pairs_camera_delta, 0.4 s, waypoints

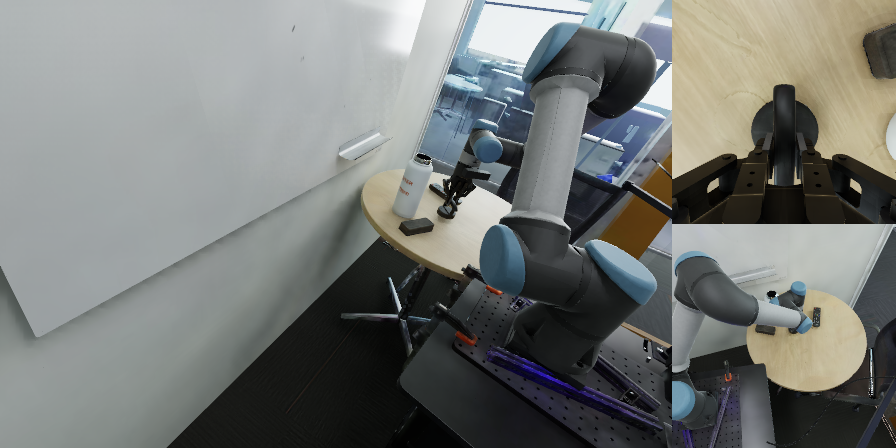R 439 -89 1260, -21 82 53, -97 -11 -22, 16. Camera 625, 20 -80 -56

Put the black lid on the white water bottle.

position x=-27 y=-145 z=-41 rotation rx=-9.0 ry=+11.2 rz=+9.0 grip=-16
